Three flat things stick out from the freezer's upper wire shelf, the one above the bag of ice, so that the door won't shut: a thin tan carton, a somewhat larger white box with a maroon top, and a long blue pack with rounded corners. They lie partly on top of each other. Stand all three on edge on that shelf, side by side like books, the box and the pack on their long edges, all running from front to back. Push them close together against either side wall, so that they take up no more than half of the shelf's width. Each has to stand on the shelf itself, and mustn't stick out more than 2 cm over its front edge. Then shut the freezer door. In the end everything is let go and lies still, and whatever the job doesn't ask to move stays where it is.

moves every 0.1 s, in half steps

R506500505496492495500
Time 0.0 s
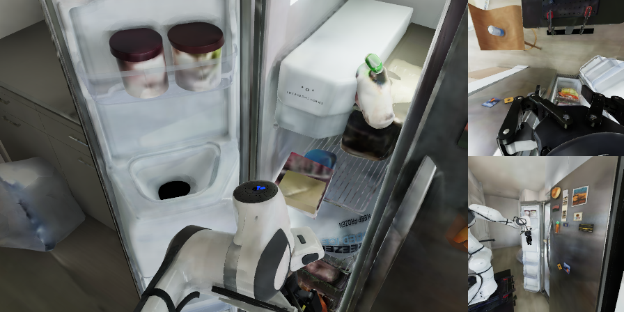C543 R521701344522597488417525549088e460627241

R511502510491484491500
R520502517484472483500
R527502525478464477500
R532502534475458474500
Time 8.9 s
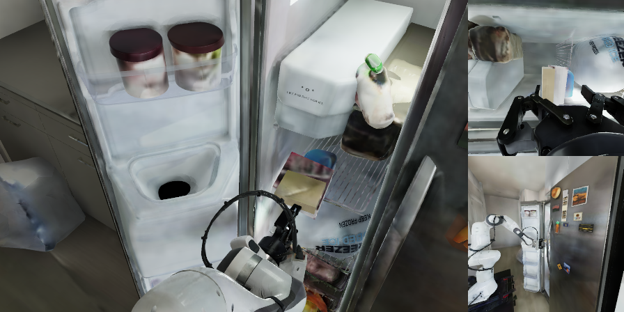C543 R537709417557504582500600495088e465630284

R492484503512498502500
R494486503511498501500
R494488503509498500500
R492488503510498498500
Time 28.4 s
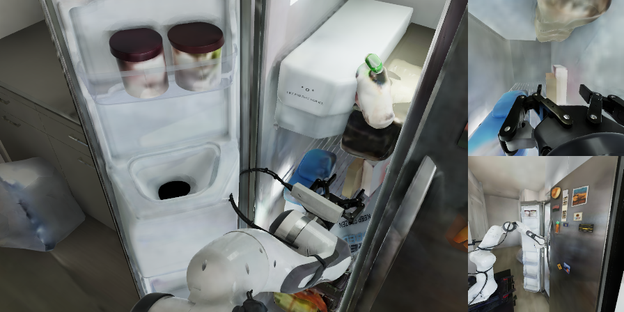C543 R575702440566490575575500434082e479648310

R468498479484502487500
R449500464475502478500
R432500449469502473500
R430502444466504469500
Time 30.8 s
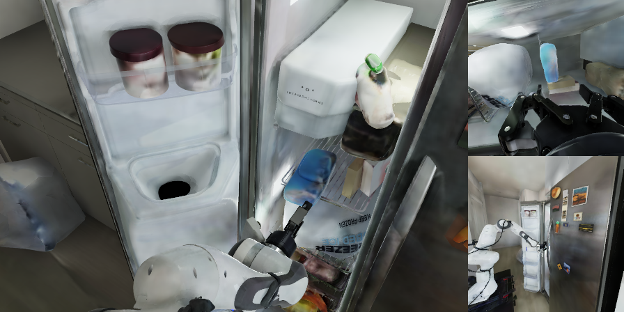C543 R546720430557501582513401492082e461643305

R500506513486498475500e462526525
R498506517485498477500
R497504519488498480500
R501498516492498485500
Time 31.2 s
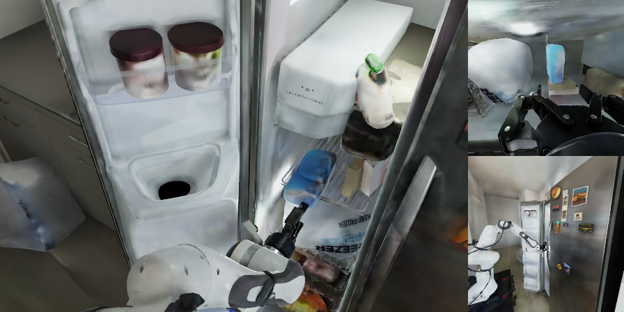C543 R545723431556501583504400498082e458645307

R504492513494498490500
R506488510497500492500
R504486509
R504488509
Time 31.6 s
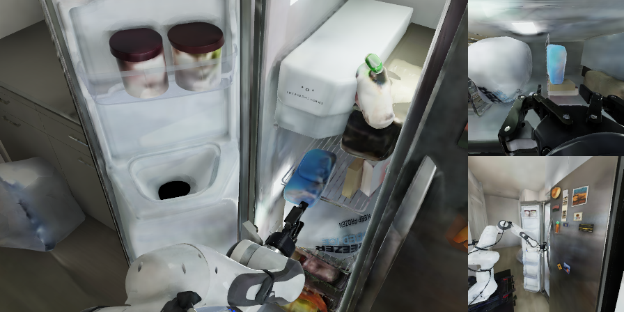C543 R545722432556500583501400499082e457646308

R503492508
R502498505
hold
R503504499
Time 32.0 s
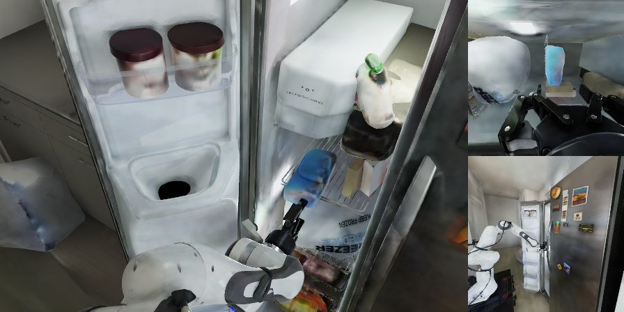C543 R545721433556499583498400500082e456647309

R503502499
R502502496
R502500496
hold
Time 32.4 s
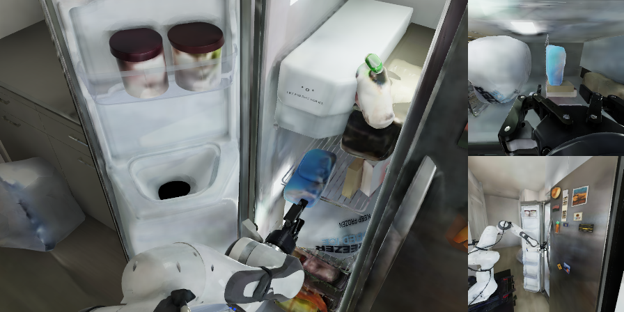C543 R545722433556500583499400500082e456647309

hold
hold
hold
hold
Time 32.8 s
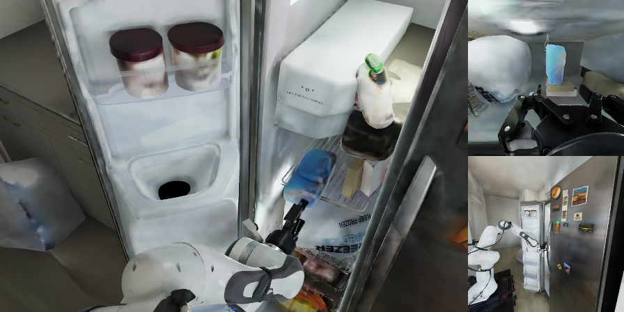C543 R545722433556500583499400500082e456647309

R498500512
R498500526
R498502544
R498506555500498500500
R503512551
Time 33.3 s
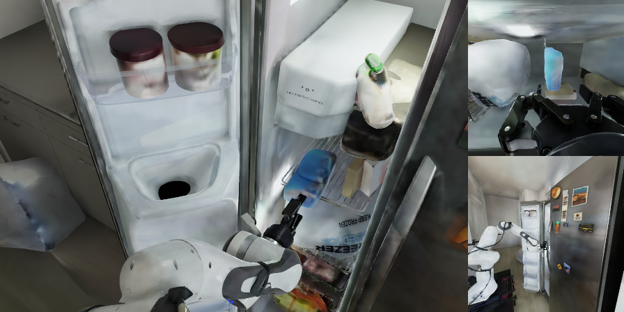C543 R544720436556500583500400499082e455648310

R509514548
R512514542
R507512544
R506512537
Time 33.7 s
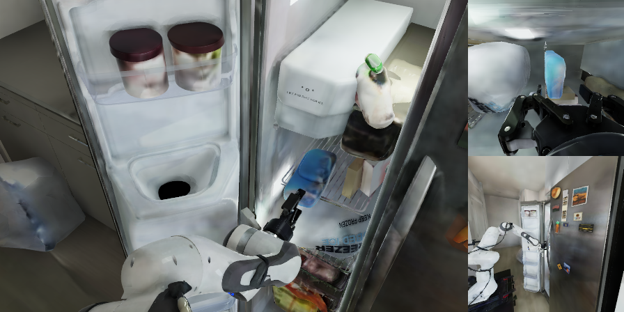C543 R544721442556499583500400499082e455652314

R508512531
R512512529
R512510529
R515510528
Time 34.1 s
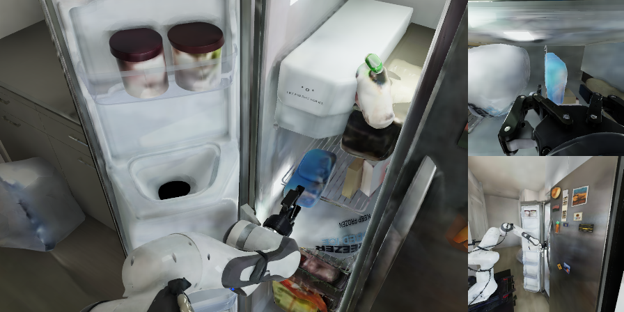C543 R544721445556499583500400499082e455654316

R513510523e503522520
R511512517e502520517
R510512512500500500460
R510510507500500500460
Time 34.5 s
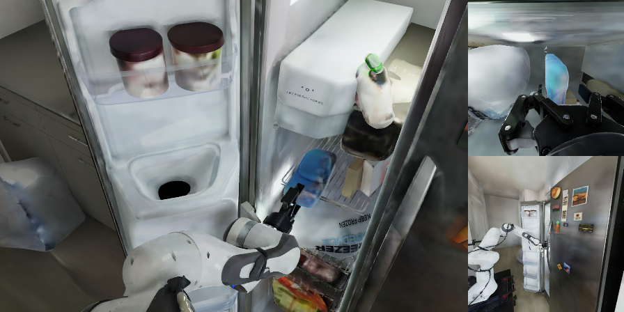C543 R544721447556500583500400500080e455655317

R511508506500500500460
R512508504500500500460
R512506504500500500460
R507502504500500500460
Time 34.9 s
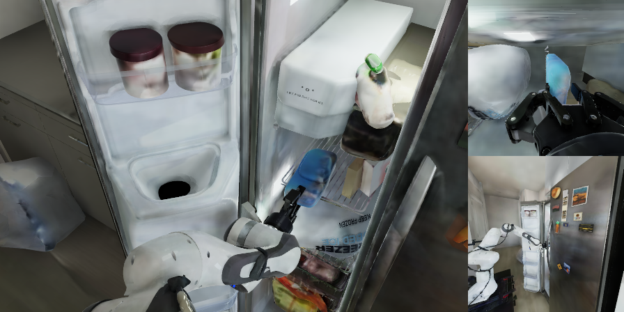C543 R545722447556500583500400500052e455656317

R507502504500500500460
R505502503500500500460
R504502502
hold
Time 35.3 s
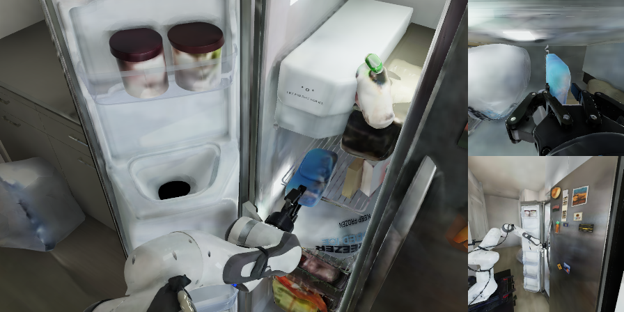C543 R546722448556500583500400500052e456656318

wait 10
R501496498505500507490
R502488496511500514490
R505480496519500528490
R505470494525502538490
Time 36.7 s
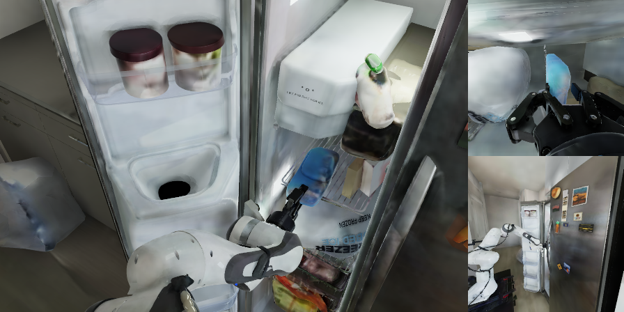C543 R546721448556500583504400497052e457656318

R506466492529502544490
R506464492530502547490
R505464494530502547490
R505464496532502548490
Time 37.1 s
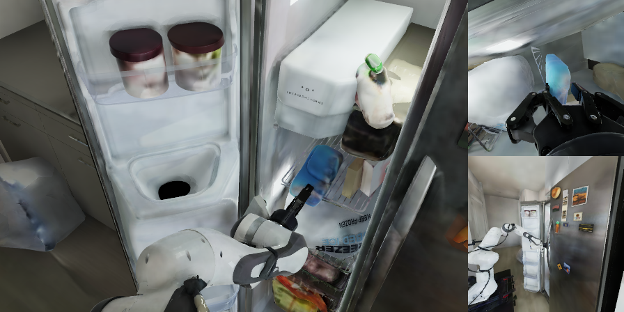C543 R549719448557500582527406481052e461654316

R505466496532502548490
R504466497532502548490
R503468499532502548490
R502468501532502548490
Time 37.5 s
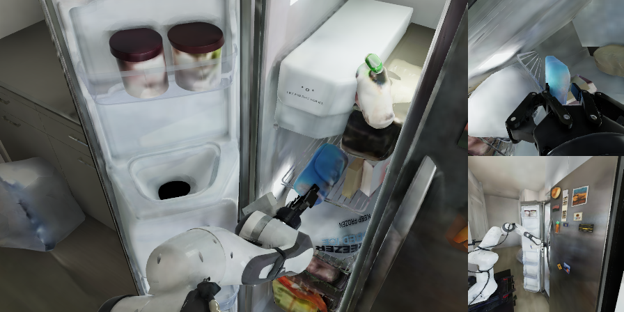C543 R551717448558501581547418467052e465652315

R503472504532502548490
R502476505532502548490
R503480508530502547490
R503482511530502547490
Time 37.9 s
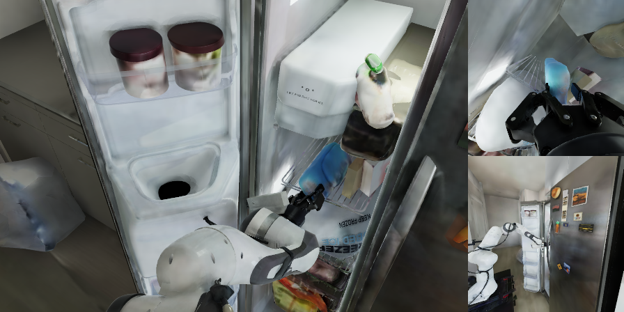C543 R554716448559502580563437455052e469651315

R504486513530502547490
R504488513529502549490
R505490516529504549490
R508492520529504549490
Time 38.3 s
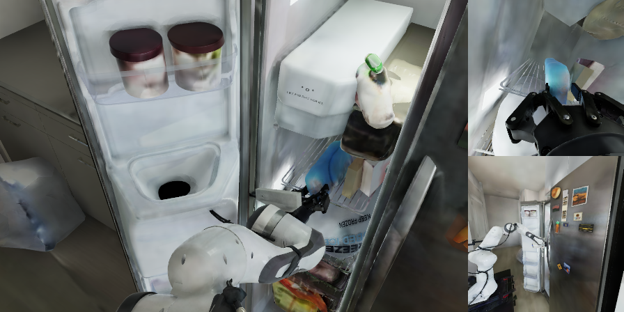C543 R557716450560504580574460446052e474651315

R512494524530504547490
R519496528530504547490
R526498532528506542490
R534500534525506538490
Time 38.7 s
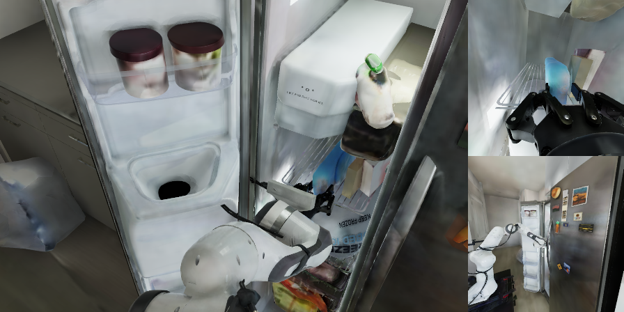C543 R561716451561506579579483441052e478653316

R537502528519506528490
R540502523513504523490
R537502512509504514490
R533500506504504509490
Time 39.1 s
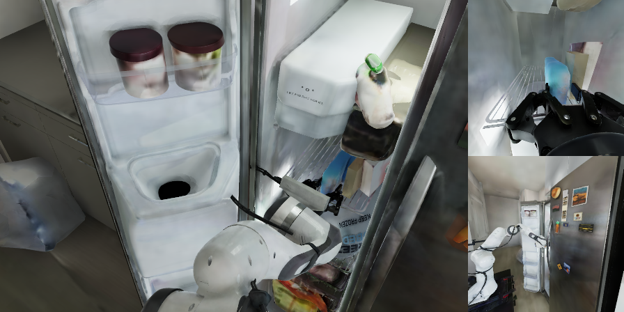C543 R568717454563507578578499437052e482656318

R528500499
R524500492
R516500495
R516500490
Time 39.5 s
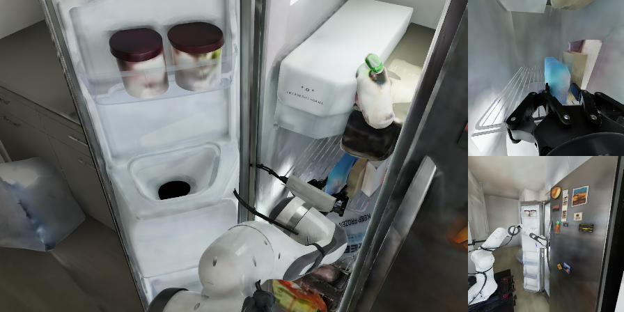C543 R571717453564507577577500436052e484657318

R516500490
R518500487
R522500484
R523500482
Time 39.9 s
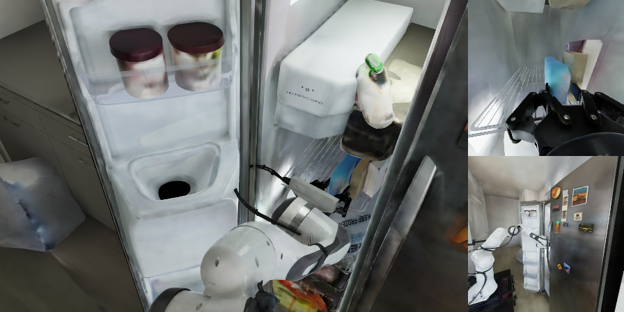C543 R573717452563507577577500436052e485657318

R523500482
R517500484
R511500488
R506500489
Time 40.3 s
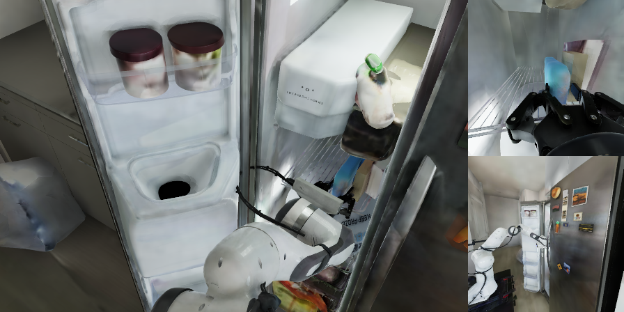C543 R576717451563507577577500436052e485658318

R505500491
R502500492
R502500492
R502500492
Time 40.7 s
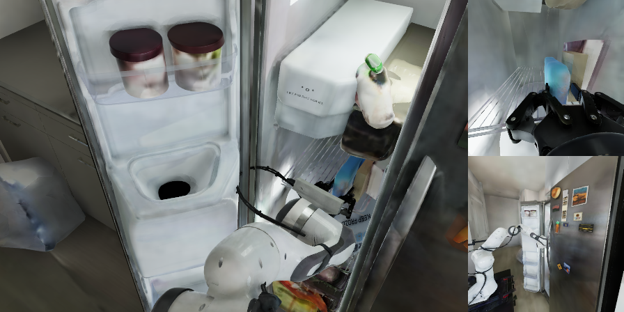C543 R576717451563507577577500437052e485658318

R502500492
R501500494
R501500494
R499500493
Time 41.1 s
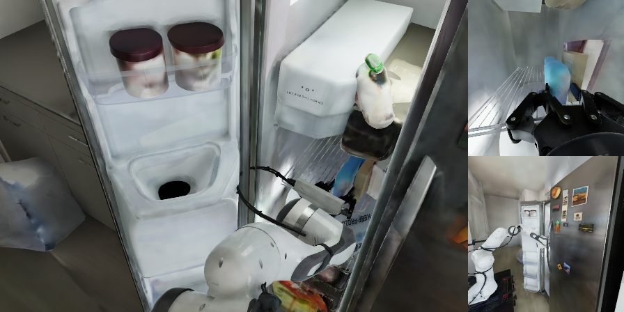C543 R576717451563507577577500437052e486657318

R498500495
R498500495
R497500496
R496500495
R496500495
R495500497
R495500497
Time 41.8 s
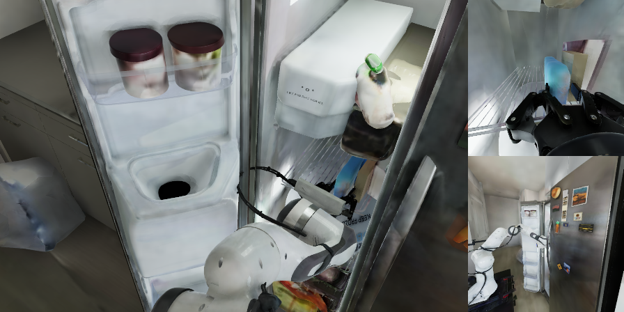C543 R577717450563507577577500436052e485657318

R496500500
R496500500
R495500502
R495500502
R497500501
R501500498
R506500497501498498490
R511500492
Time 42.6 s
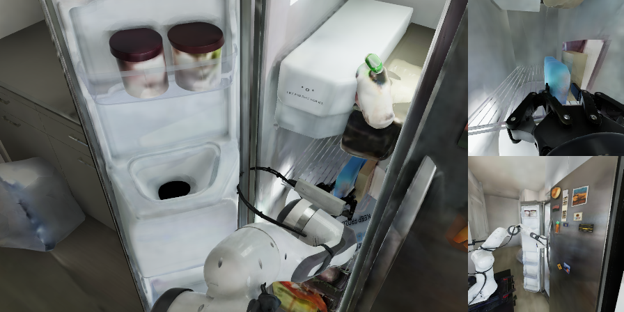C543 R577717450563508577577500436052e485657317

R516502490
R520502488501496498490
R524502488
R528502485
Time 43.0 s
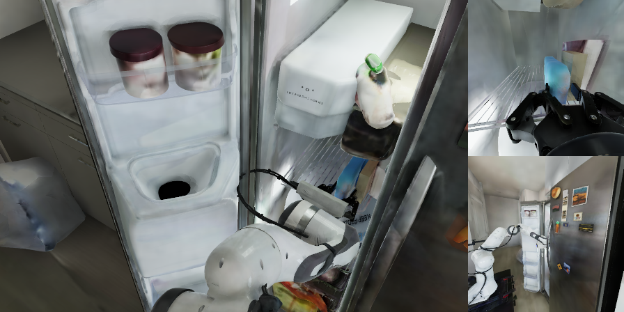C543 R577717448562508578578500438052e486656317

R531502484
R533502483
R530502486
R528502490
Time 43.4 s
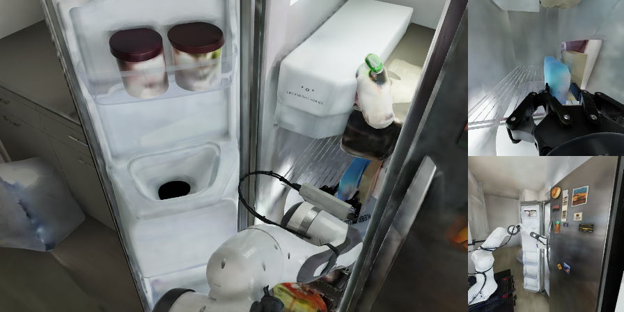C543 R579717447561508579579500438052e486656316

R524502492
R522502496
R521502495
R521502495
